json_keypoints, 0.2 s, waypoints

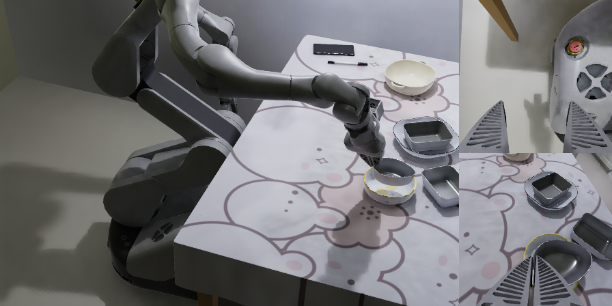R 608 -275 92, 20 46 -86, 96 -27 8, 4. L 22 343 -298, 5 0 -100, 0 -100 0, 119. Base. Camera 649 -1871 1330, -22 76 -61, 96 27 0
{"right": {"points": [583.2, -330.2, 195.8, 596.2, -271.5, 91.3, 619.5, -278.1, 93.3]}, "left": {"points": [15.7, 342.5, -178.6, 21.6, 273.3, -298.7, 22.0, 412.6, -298.2]}, "base": [0.0, 0.0, 0.000]}

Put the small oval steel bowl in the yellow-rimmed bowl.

{"right": {"points": [585.9, -325.1, 176.4, 600.7, -266.7, 72.1, 619.9, -272.0, 73.7]}}
